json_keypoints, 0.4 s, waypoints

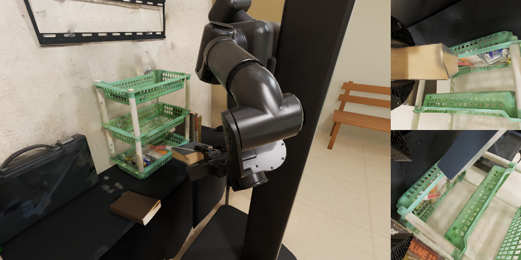R 174 -100 140, 88 47 -13, 46 -71 53, 102. L 112 138 188, 82 -45 -35, 31 -16 94, 48. Camera -294 745 680, 51 -73 -45, -82 -57 0
{"right": {"points": [68.5, -156.1, 155.6, 145.8, -56.8, 108.0, 201.4, -143.6, 172.5]}, "left": {"points": [12.9, 191.2, 230.0, 122.4, 132.3, 219.8, 101.4, 143.3, 156.3]}}

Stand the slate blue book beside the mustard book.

{"right": {"points": [41.2, -109.7, 172.3, 97.1, -3.4, 109.8, 150.5, -42.9, 215.9]}, "left": {"points": [13.0, 191.0, 230.1, 115.5, 135.7, 199.0, 108.3, 139.4, 177.4]}}
